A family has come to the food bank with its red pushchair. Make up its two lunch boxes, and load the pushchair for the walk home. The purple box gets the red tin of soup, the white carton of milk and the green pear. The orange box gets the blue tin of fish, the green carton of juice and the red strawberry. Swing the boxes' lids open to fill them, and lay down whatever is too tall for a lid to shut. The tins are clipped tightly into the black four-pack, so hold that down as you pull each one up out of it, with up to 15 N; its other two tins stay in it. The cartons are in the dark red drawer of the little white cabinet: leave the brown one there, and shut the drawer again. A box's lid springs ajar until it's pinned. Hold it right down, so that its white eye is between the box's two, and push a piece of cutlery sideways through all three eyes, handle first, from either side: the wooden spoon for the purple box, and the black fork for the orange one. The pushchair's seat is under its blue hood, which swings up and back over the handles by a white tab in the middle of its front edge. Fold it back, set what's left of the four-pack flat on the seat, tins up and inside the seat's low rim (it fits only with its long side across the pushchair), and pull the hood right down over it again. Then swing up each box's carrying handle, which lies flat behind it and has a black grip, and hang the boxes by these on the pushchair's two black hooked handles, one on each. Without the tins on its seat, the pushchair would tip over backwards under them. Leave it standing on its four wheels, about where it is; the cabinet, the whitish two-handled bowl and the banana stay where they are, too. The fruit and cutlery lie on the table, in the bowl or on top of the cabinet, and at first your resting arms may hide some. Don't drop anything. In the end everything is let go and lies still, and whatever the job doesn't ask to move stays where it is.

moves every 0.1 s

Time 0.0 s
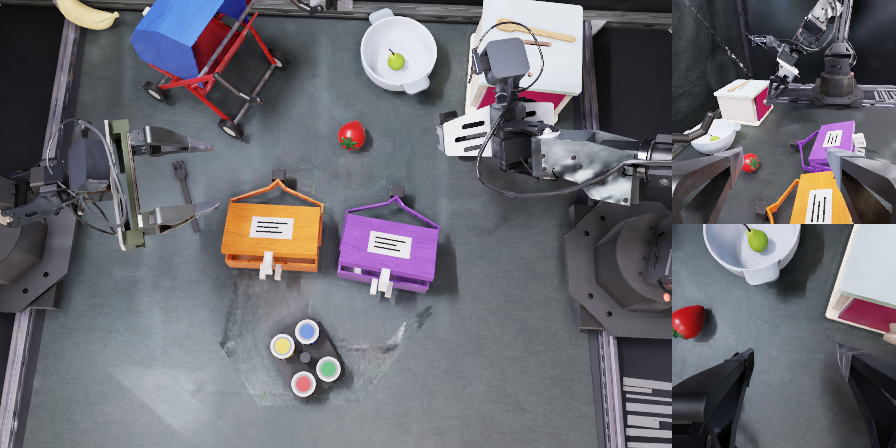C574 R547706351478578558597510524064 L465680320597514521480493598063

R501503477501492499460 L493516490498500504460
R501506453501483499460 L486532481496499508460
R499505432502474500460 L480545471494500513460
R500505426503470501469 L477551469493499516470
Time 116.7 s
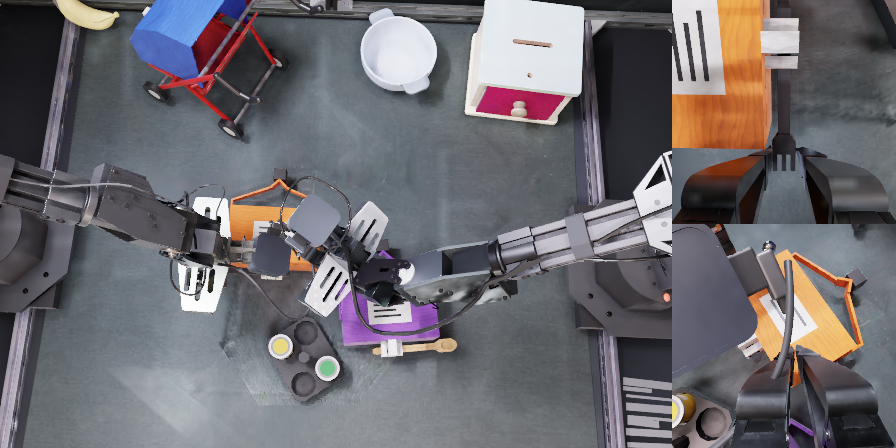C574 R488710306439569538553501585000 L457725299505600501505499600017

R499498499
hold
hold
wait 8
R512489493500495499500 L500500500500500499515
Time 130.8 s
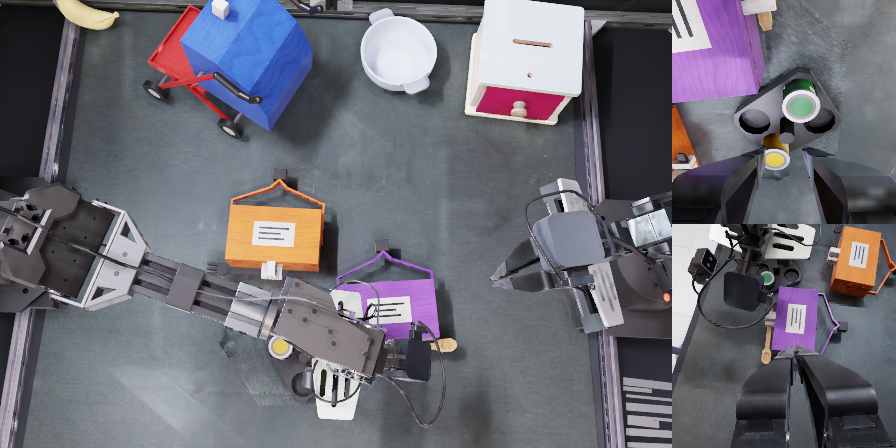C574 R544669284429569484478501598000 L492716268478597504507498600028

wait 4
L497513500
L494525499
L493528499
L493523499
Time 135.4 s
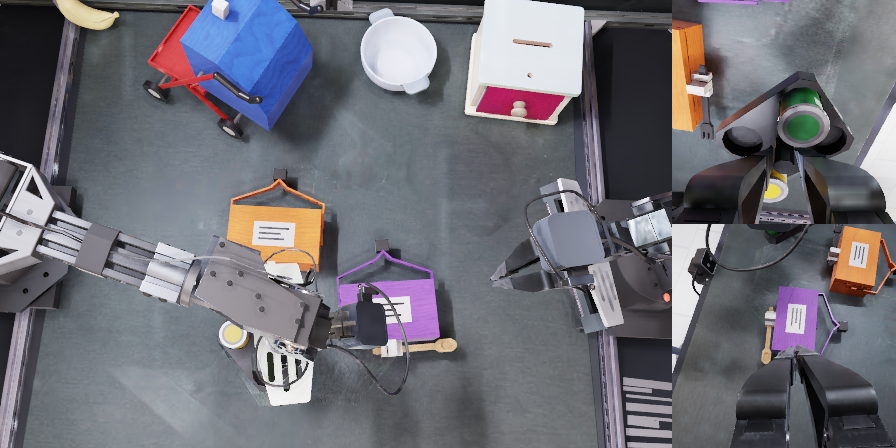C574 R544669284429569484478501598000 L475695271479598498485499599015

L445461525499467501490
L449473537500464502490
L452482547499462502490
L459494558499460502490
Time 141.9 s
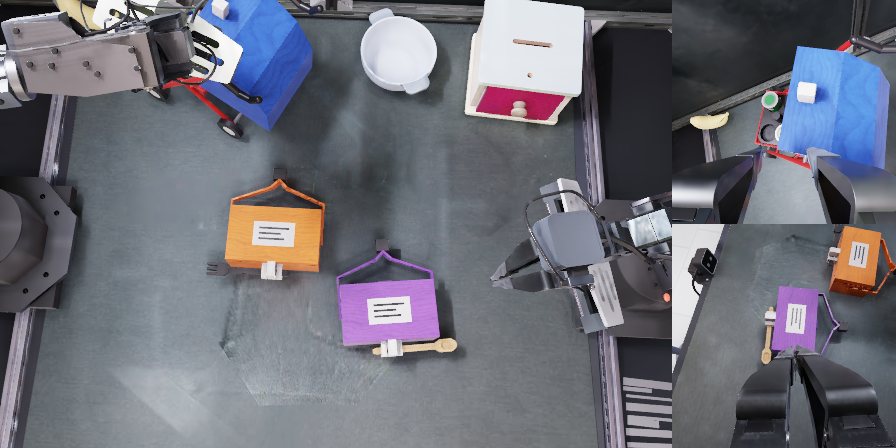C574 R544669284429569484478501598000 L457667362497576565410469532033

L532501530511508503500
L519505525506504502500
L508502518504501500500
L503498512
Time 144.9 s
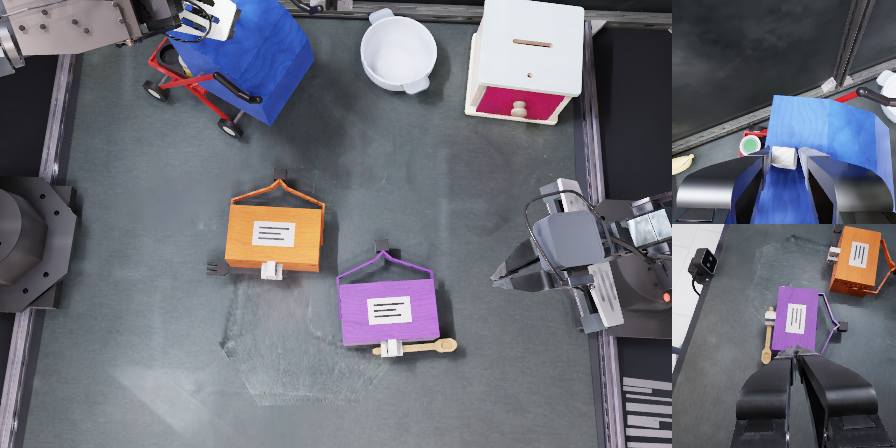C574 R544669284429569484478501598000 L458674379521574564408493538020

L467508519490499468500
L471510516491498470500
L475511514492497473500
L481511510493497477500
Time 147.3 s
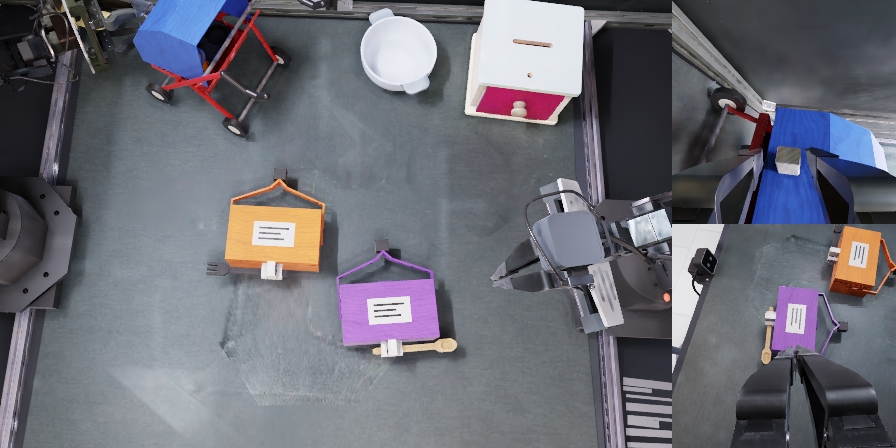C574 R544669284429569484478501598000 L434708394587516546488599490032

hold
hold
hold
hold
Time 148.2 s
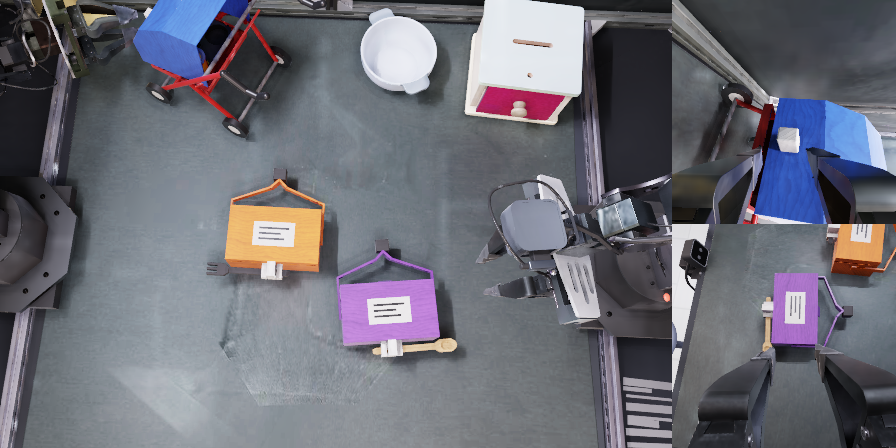C574 R541677288438577484489512599034 L426706389586523546478597493033

R479529524482524475512 L462489469505508536500
R481525519480524474500 L470491469507510542500
R482523518480525474500 L471493472507510544500
R484522518481525474500 L472493476507509543500
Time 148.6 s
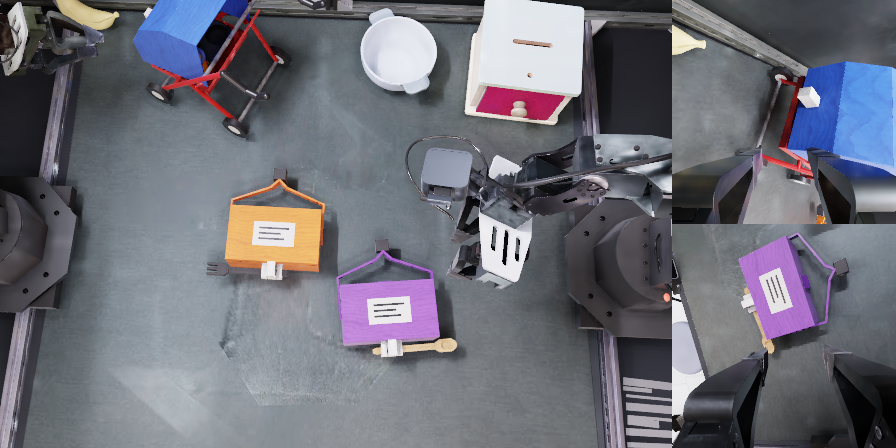C574 R535688296461590479527533591041 L414703377571558540436576504033

R484520517481524475500 L473492480508509542500
R484519516481524475500 L475490484509509539500
R484519516481524474500 L476488486509509537500
R484518517481524474500 L475486487509508535500
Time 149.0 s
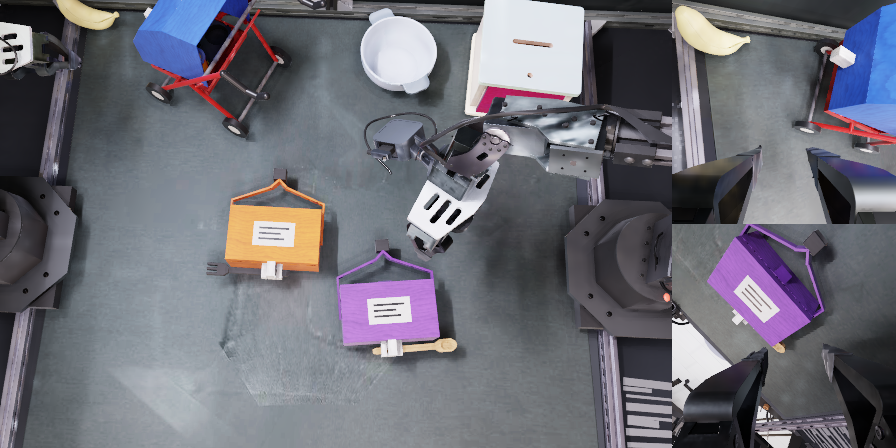C574 R531698302483592465564537568041 L405701369543582539410539518033

R484517516481524475500 L475485486508508534500
R484518517481524475500 L474484485508508531500
R483518518481523475500 L474483485508508528500
R481521519481524475500 L482486493506504517500
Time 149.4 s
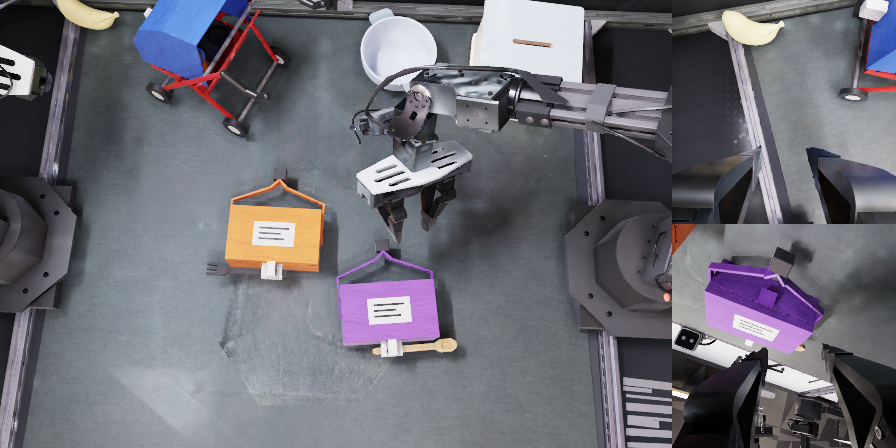C574 R526707308500584446590523536041 L396698361517589542404504529033

R479522521481524475500 L492490502504501508500
R480524519483521478500 L498492507503499502500
R480525518485519481500 L501493507
R486518508491512490500 L502493507
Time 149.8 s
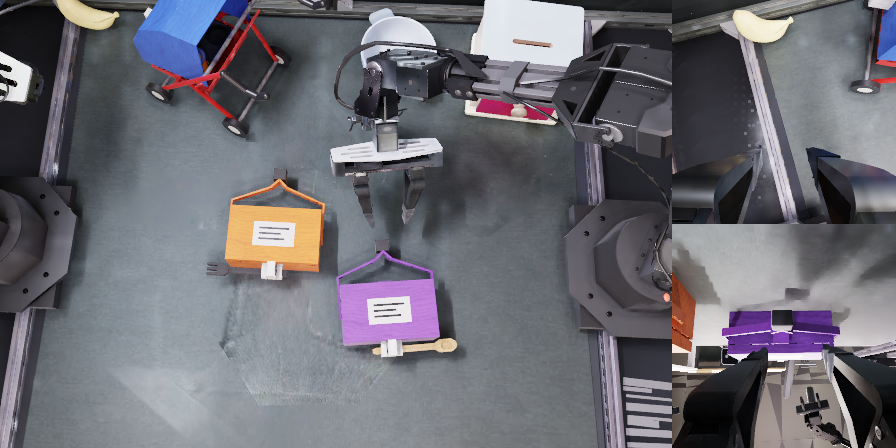C574 R520719314505570429600501509041 L394697360512589544404499529033

R491512499496505497500 L503494507
R495502496 L502495506
R496496497 L502497504
R497492497 L501499503
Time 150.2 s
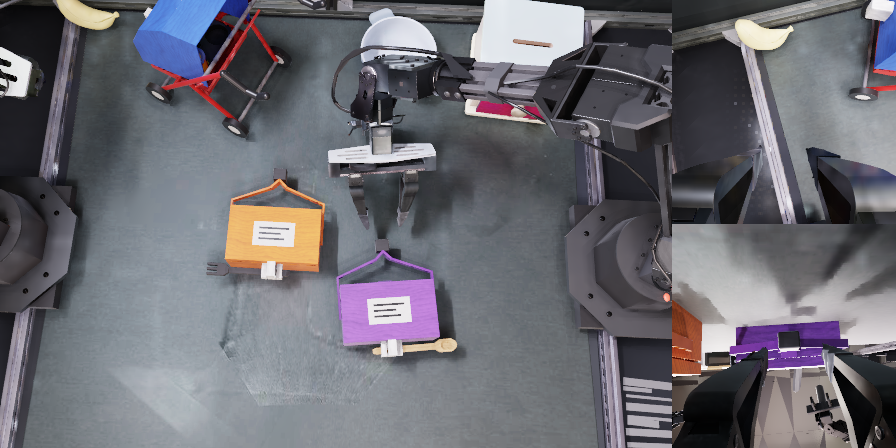C574 R519723314505569427600499506041 L395696362513588545404499529033

R498492498
R498491498
R498491498
R498491499
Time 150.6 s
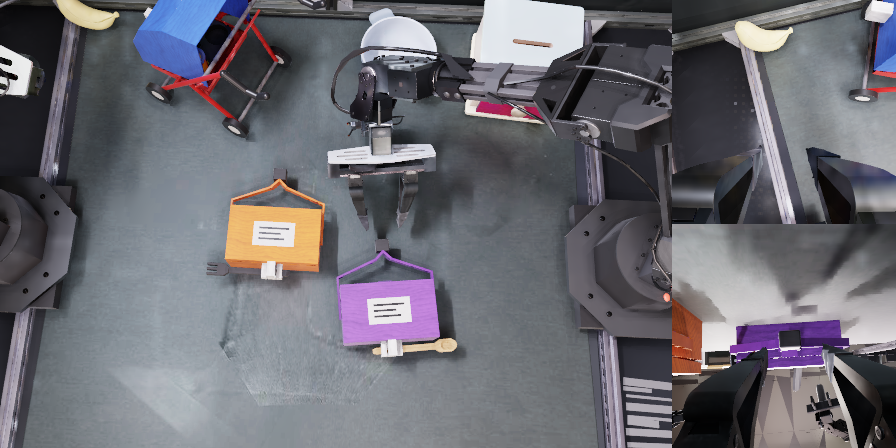C574 R519723314505568427600499506041 L395696362513588545404499529033

R498492500
R498493500
R499495500
R499497500
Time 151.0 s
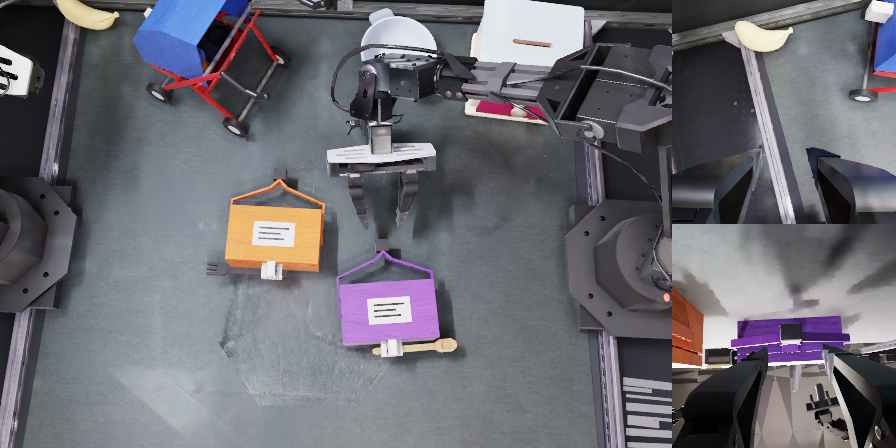C574 R518721314504568427600500506041 L395696362513588545404499529033

hold
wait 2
R501506493
R501512485501501500500
R502514484
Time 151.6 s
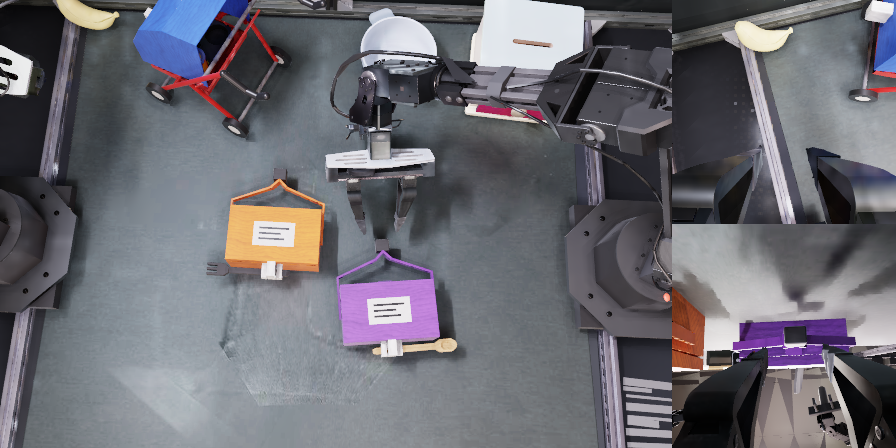C574 R517723311503569428600501505041 L395696362513588545404499529033

R504513485
R504511489
R504510492
R504507494
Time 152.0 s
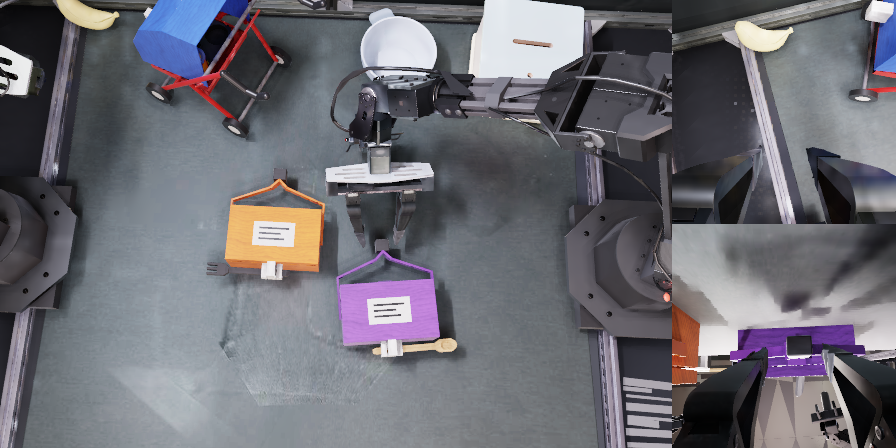C574 R517725308503570428600501504041 L395696362513588545404499529033

R505505497
R505504498
R505505498
R504504499499500499460
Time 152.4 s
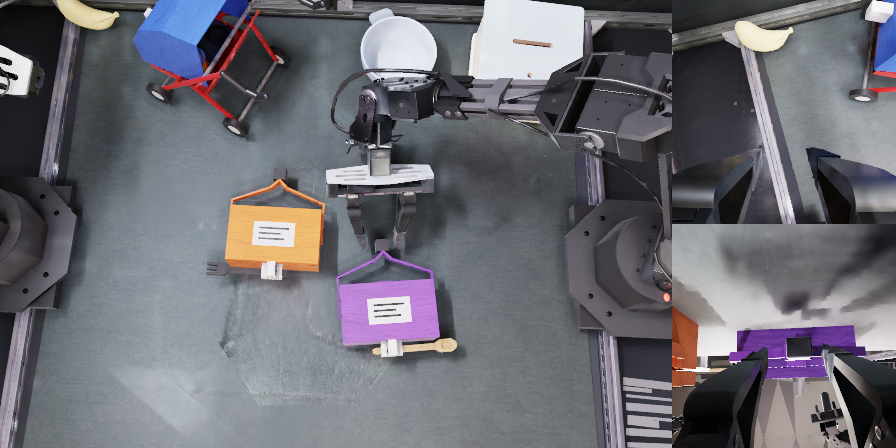C574 R517726307503570428600501504034 L395696362513588545404499529033

R504504498499499499460
R503503499499499499472
R502503499499500499481
R502503499499500500481
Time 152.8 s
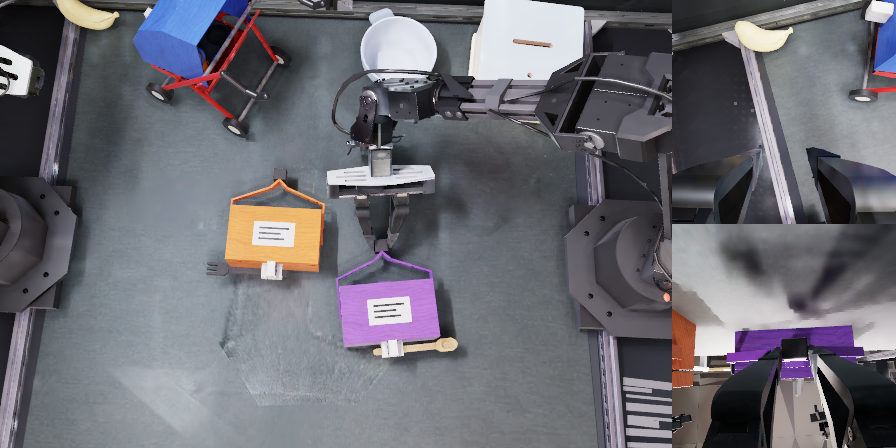C574 R518726307503569428600501505020 L395696362513588545404499529033

R502503500499500500481
R502495500509500500490
R502488500519500501490
R501478498529500503490
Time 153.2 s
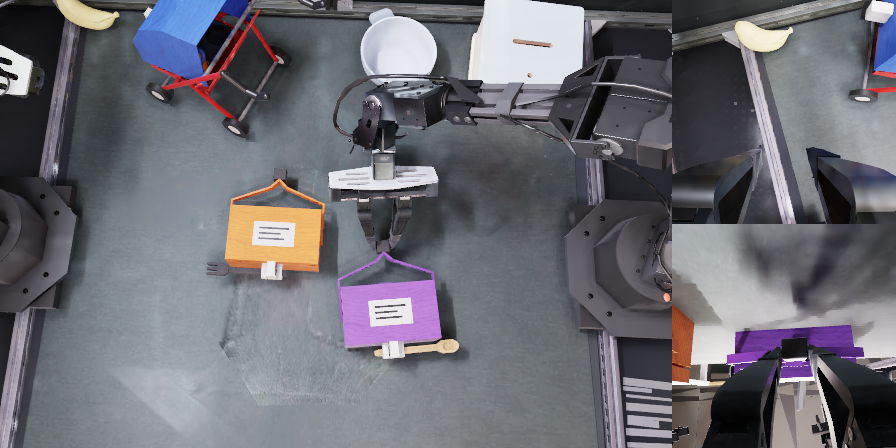C574 R518724307503578437600500504020 L395696362513588545404499529033

R500472496534499504490
R500470493537499505490
R500470490538499506490
R501472486539499506490
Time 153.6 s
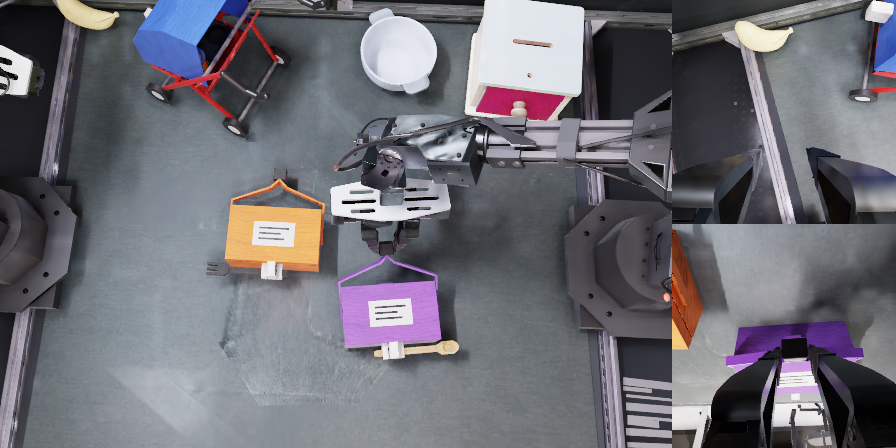C574 R519714304501597477600500503020 L395696362513588545404499529033

R501473484539498505490
R501476481539498505490
R501478479538497505490
R499478475538497505490
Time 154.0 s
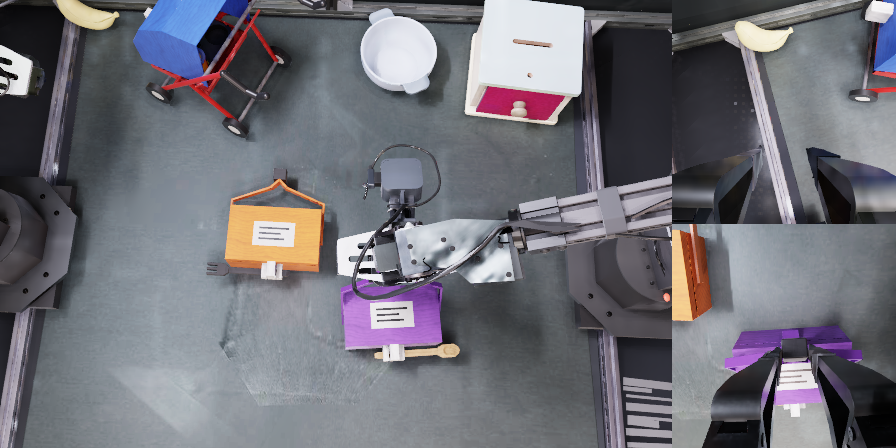C574 R520706296499597523600500503020 L395696362513588545404499529033

R498477473539497505490
R497475476535498505490
R496472478531498505490
R495470485524500504490
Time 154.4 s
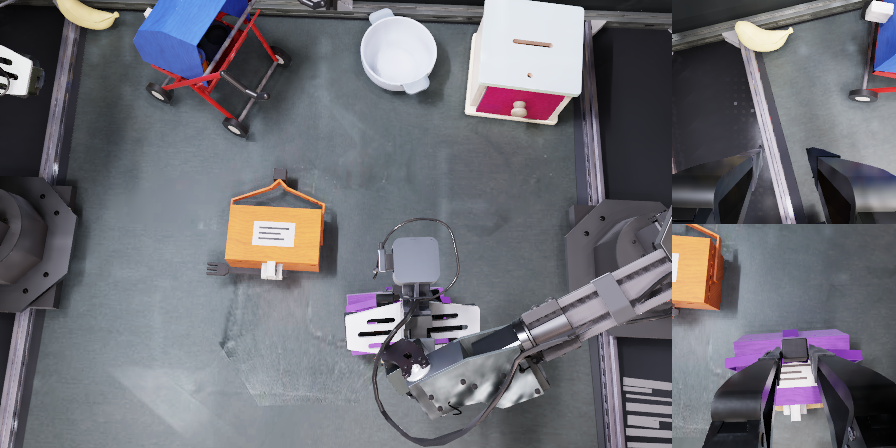C574 R522699286497581559600499507019 L395696362513588545404499529033

R494469490518500504490
R494478496510501504490
R493488499505501503490
R493494500502501503490
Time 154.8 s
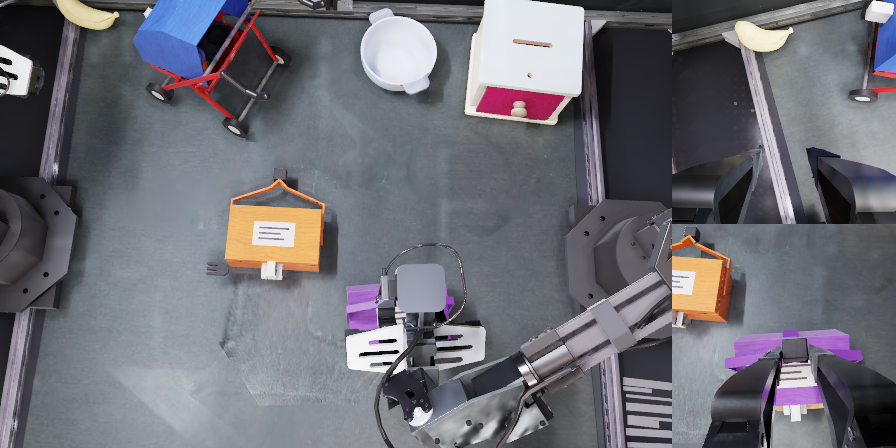C574 R522693285497574567600498507019 L395696362513588545404499529033

R493495500501500503490
R494495501501500503490
R494496500501500503490
R495496500
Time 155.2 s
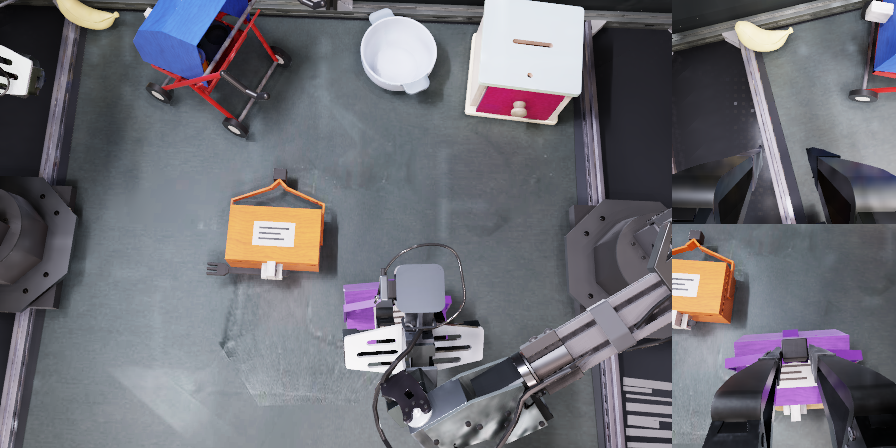C574 R521692285495573568600500507019 L395696362513588545404499529033

R496498500
hold
hold
hold
hold
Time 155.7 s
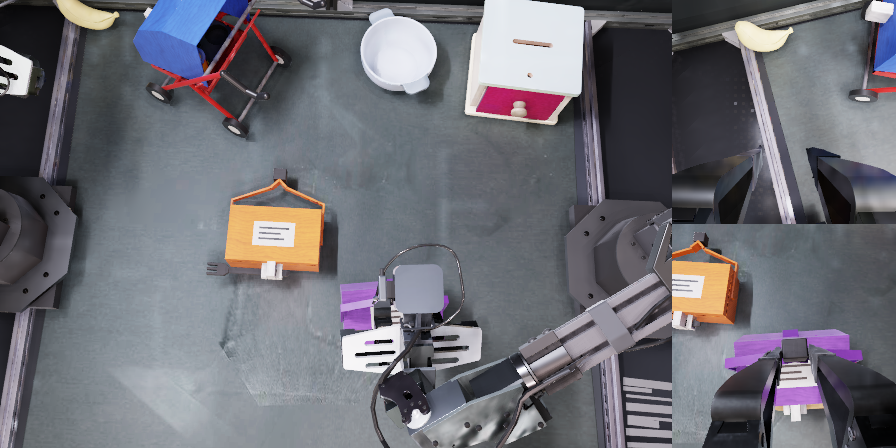C574 R520692285495573568600501507019 L395696362513588545404499529033

R504492519500496500490
R508484539501492500490
R512476555500489500490
R514473562500487500490
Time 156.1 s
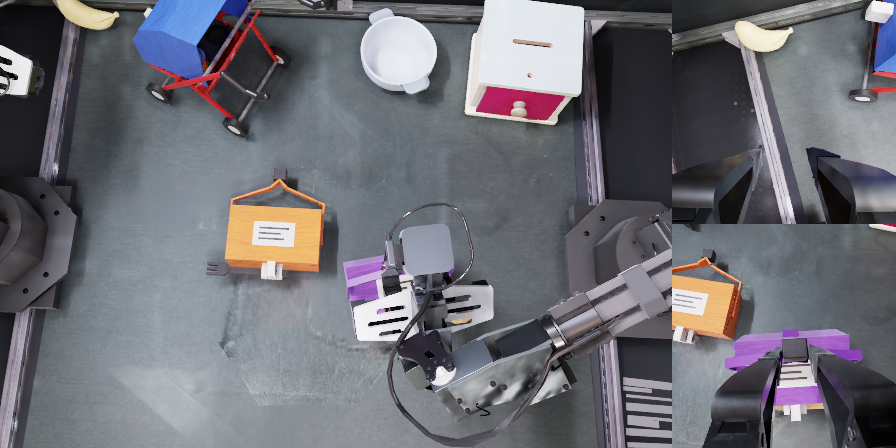C574 R522687297487573567598500518019 L395696362513588545404499529033

R515474563500484501490
R515475560500482501490
R513477560501480500490
R512478560501479500490
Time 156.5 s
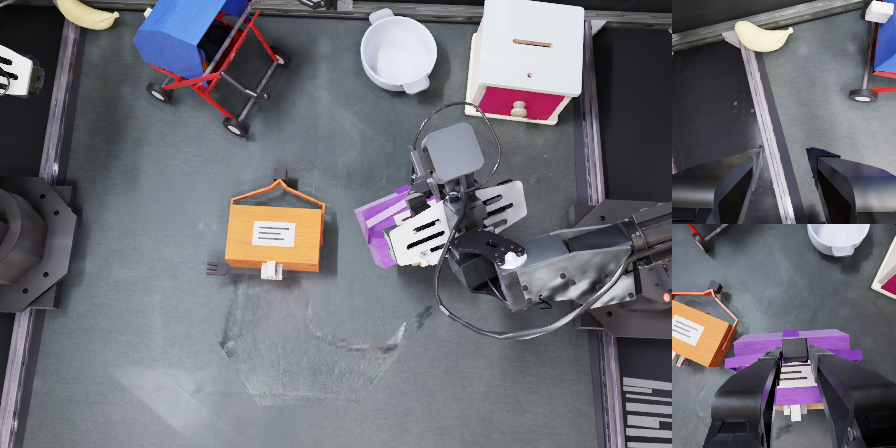C574 R527677317472573562591500541019 L395696362513588545404499529033

R505482560501479501490
R499485559500479501490
R491492555499480500490
R484496552499481501490
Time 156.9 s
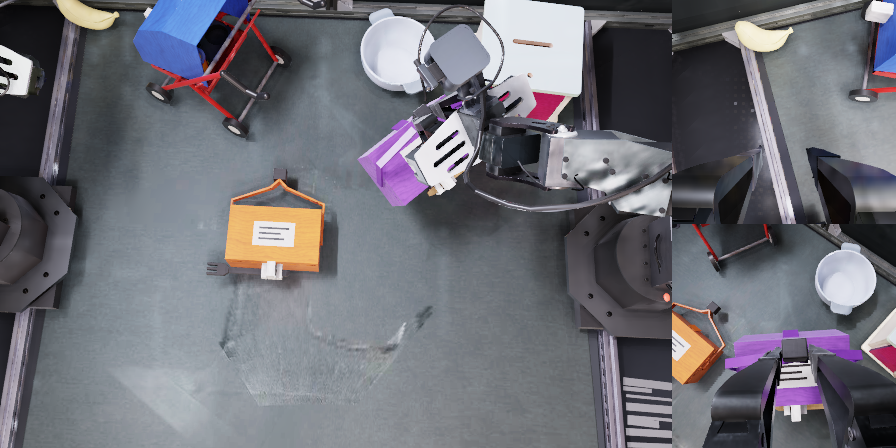C574 R526672338457573553576498565019 L395696362513588545404499529033

R478499547499483502490
R472498544498484503490
R469498543498485503490
R468497543498486503490
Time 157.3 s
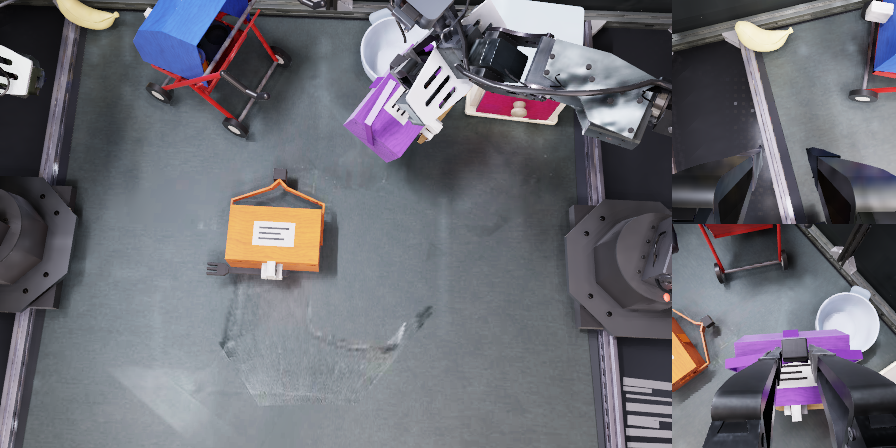C574 R519673355447574542560497580019 L395696362513588545404499529033

R466496546497487504490
R463496549497488504490
R465495544498492504490
R468494537498495504490
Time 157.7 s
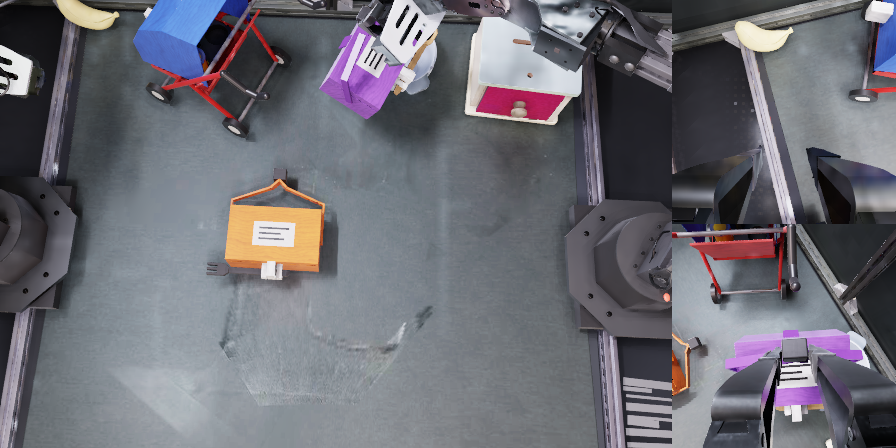C574 R509673372442574533548498588019 L395696362513588545404499529033

R473494522498498504490
R477493514499499504490
R485493506499500504490
R491492503500500504490
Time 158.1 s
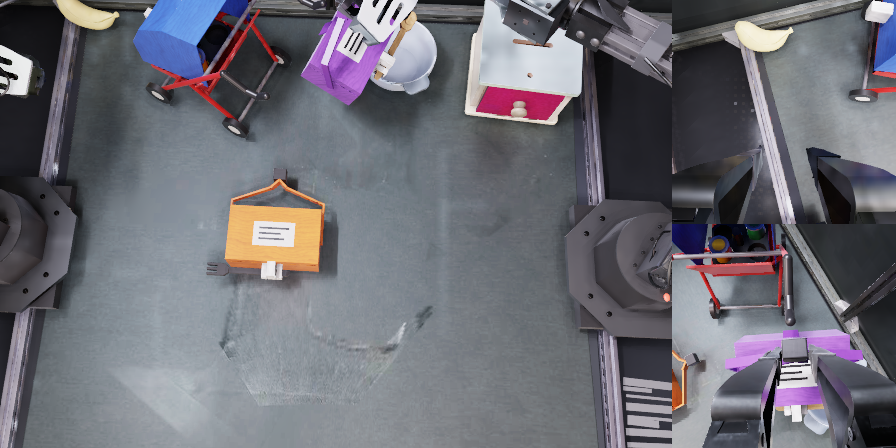C574 R503674376441574531546500589019 L395696362513588545404499529033

R495492501500500503490
R496493501500500503490
R496493500
R496493501500501503490
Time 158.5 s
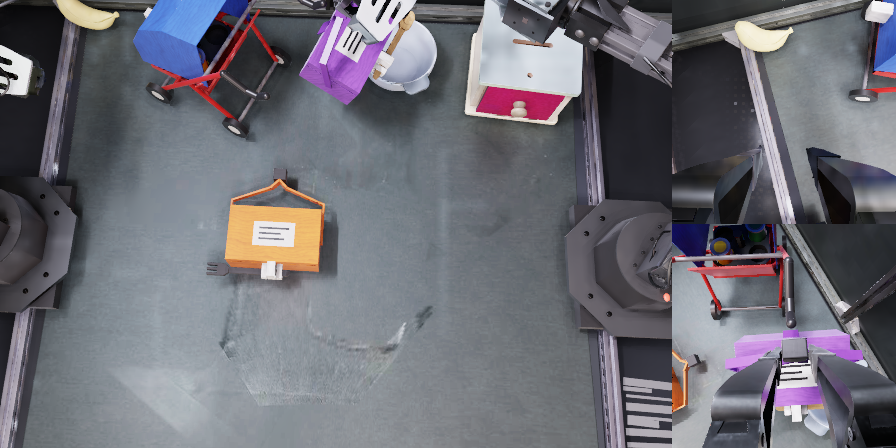C574 R503673376440574531546500589019 L395696362513588545404499529033

R497494502
R498496500
R499498500
hold
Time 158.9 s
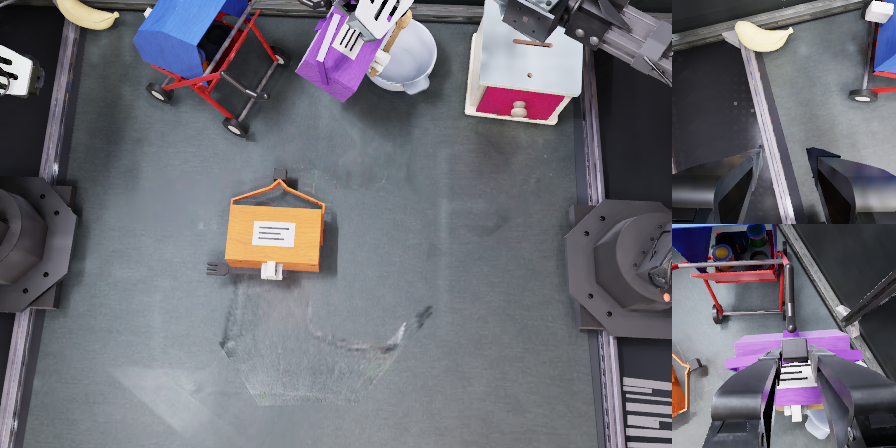C574 R502672376439573532547501588019 L395696362513588545404499529033

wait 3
R491498504
R483498508
R478501510
R477502511
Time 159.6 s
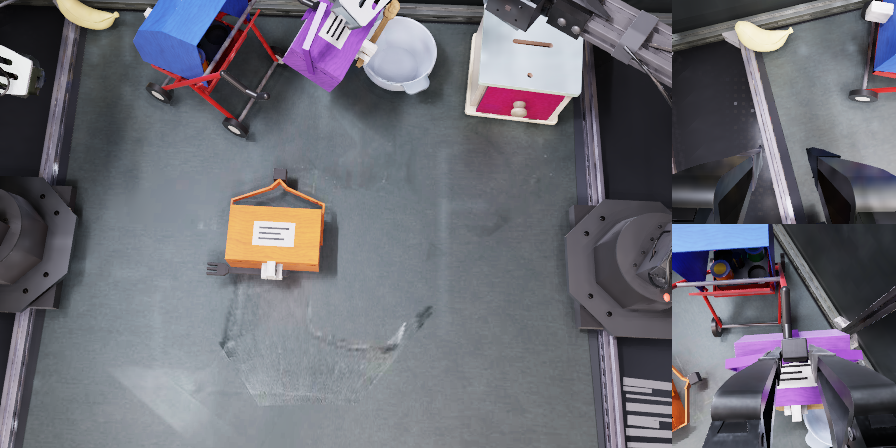C574 R497671381439572532548501588019 L395696362513588545404499529033

R478507509
R479511507
R486515502
R493517500
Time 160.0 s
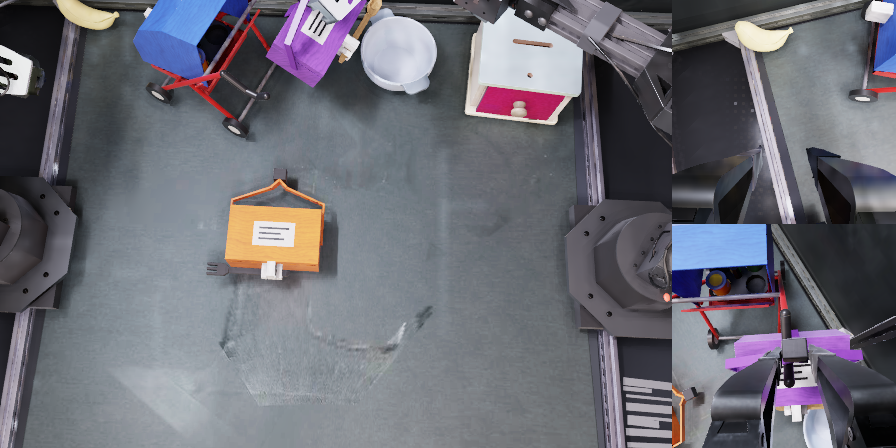C574 R491674384439573532548501588019 L395696362513588545404499529033

R497514498
R499516497
R501514495
R501510496
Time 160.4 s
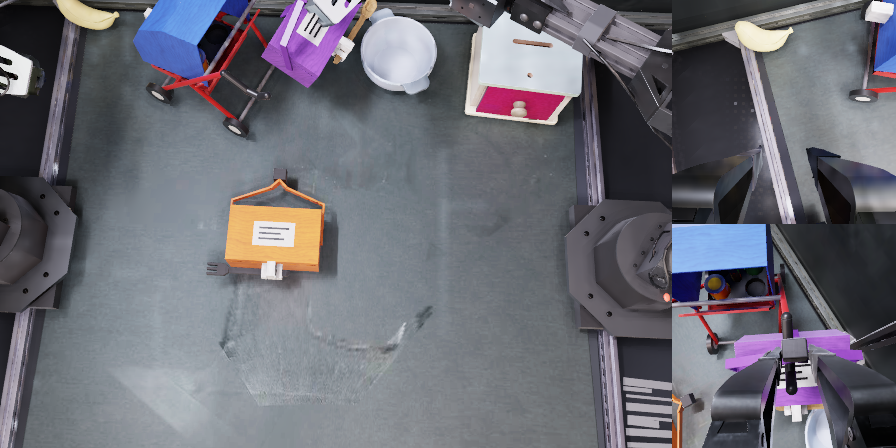C574 R490676384438571533548501588019 L395696362513588545404499529033

R502509496499498498521
R502510497499499498521
R502509497499499498516
R502509497
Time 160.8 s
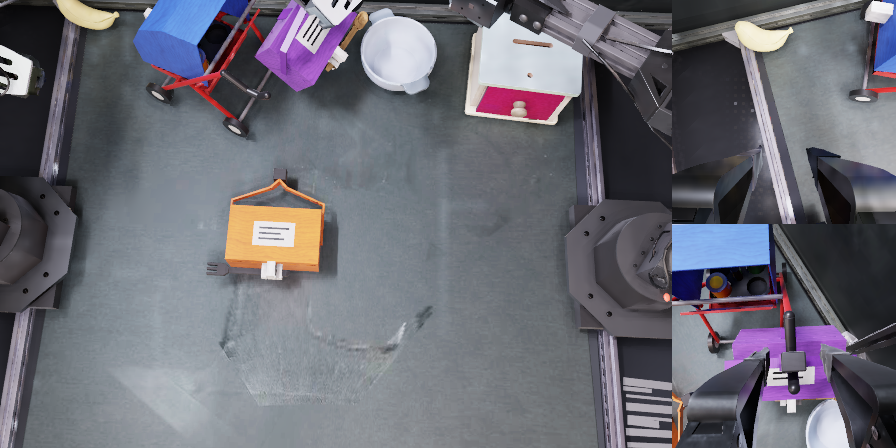C574 R490677384438572532548502588038 L395696362513588545404499529033

R502508497
R502506498
R501504499
R500502499
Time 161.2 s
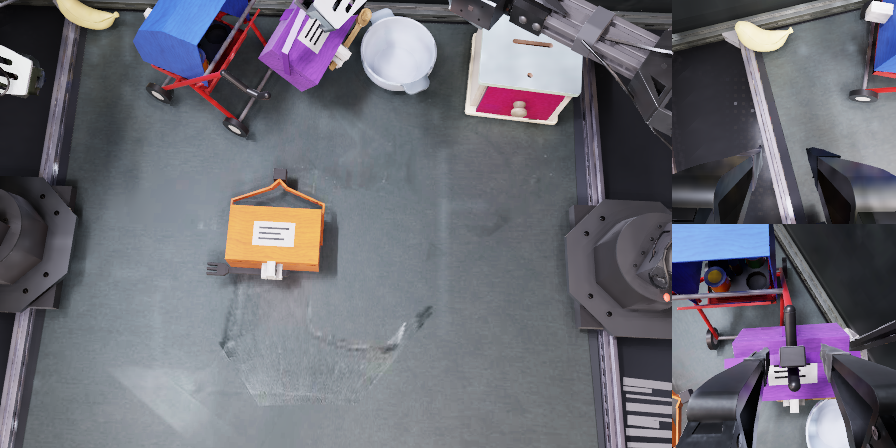C574 R490678383439573532547501588039 L395696362513588545404499529033

hold
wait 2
R510480495502499501500
R521460491503499502500
R520435490510495504500
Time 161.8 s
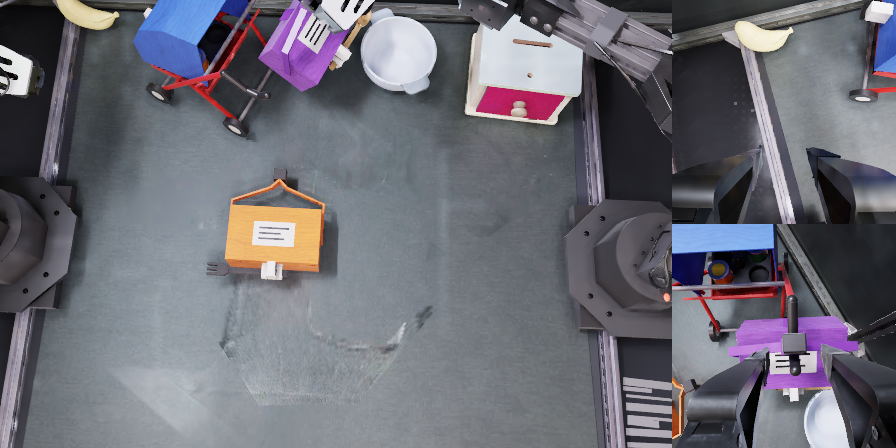C574 R494673381439573531545499589039 L395696362513588545404499529033

R515419494516492506500
R506416490520488505500
R499414486522485504500
R489430464523479500500
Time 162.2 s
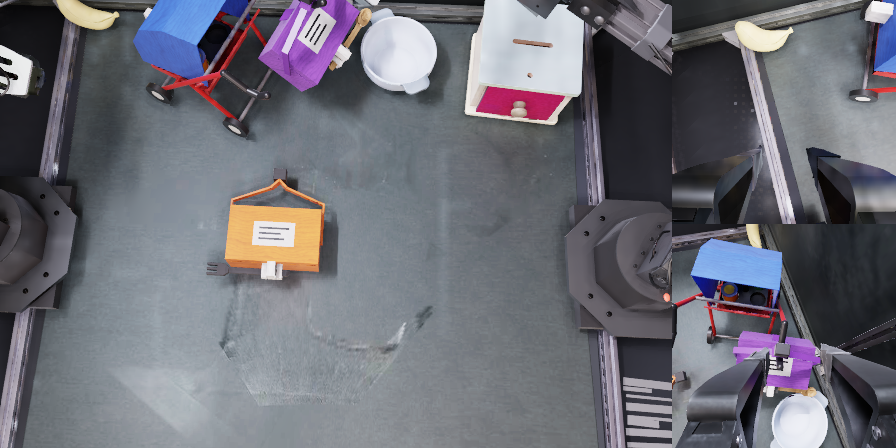C574 R495650377433565536530478593039 L395696362513588545404499529033

R482449444521474496500
R477469430520470491500
R477478428520469490500
R477487429520469489500
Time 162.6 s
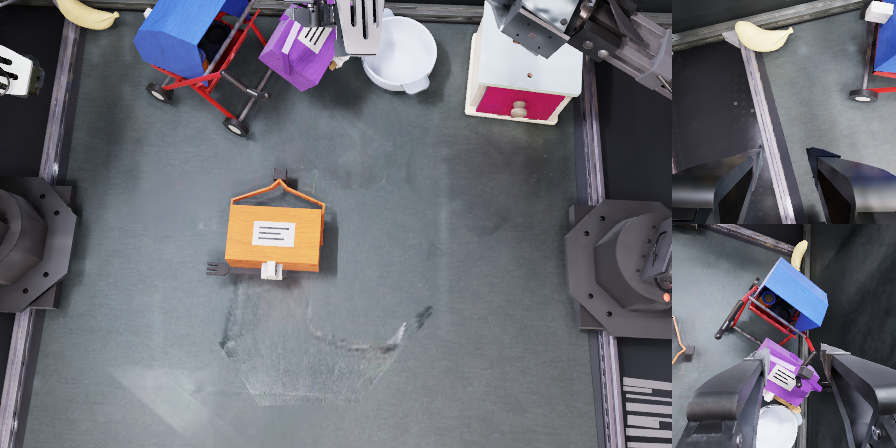C574 R486642354430567526489454588039 L395696362513588545404499529033

R477495431520468488500
R480521445519470482500
R484542457518473478500
R491559478515476475500
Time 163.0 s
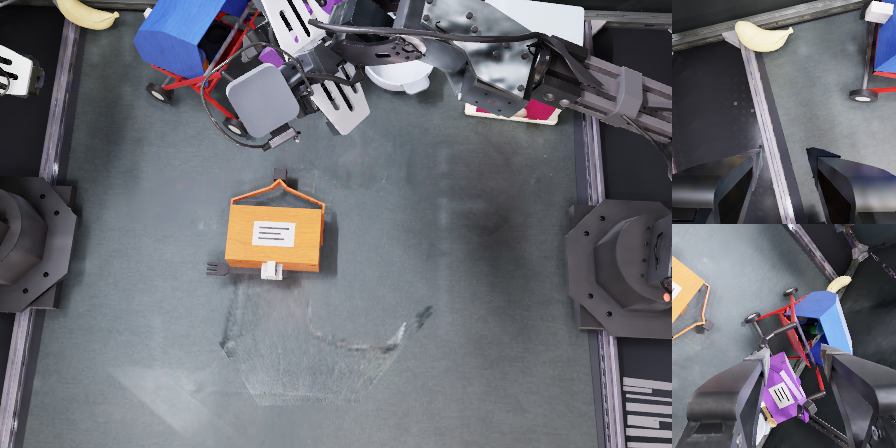C574 R479652335440578517445445562039 L395696362513588545404499529033

R496566493514479473500
R500569502512480473500
R500568502511480473500
R499568500509480475500
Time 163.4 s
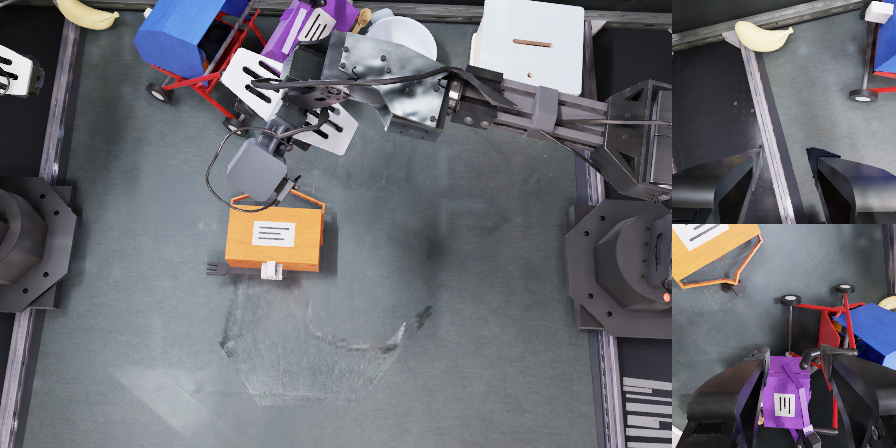C574 R480678335467593516414463536039 L395696362513588545404499529033

R500568499507481475500
R500569499505483476500
R500567500504484477500
R499559500502487482500
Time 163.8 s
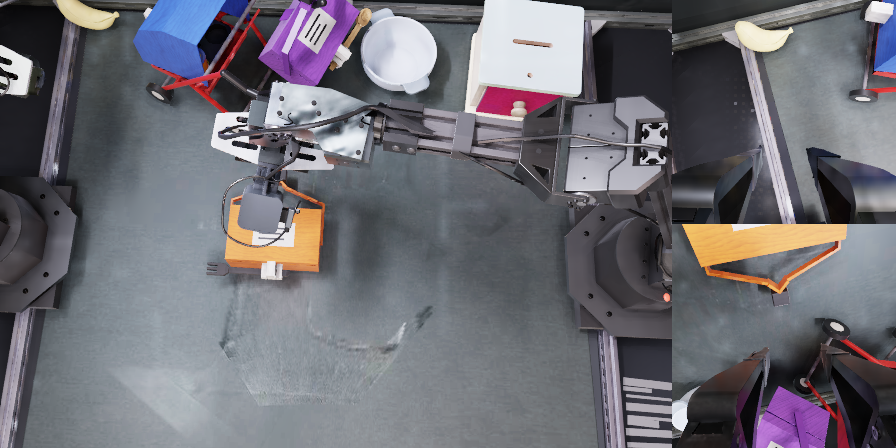C574 R480705334493598516401491513039 L395696362513588545404499529033

R498548500501490486500
R498534502501495492500
R499525502500498497500
R498510501
